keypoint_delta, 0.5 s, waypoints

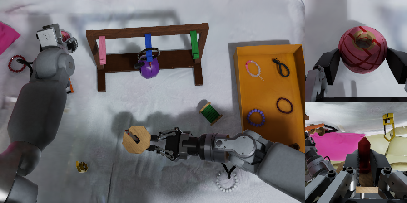R -34 1130 258, -93 33 14, -15 2 -99, 16. L -292 1203 604, -13 76 64, 97 -5 25, 62. Camera 1229, 0 95 32, 100 0 0

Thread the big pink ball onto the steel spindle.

R500500500498501484503500515 L500497502460502490539497510
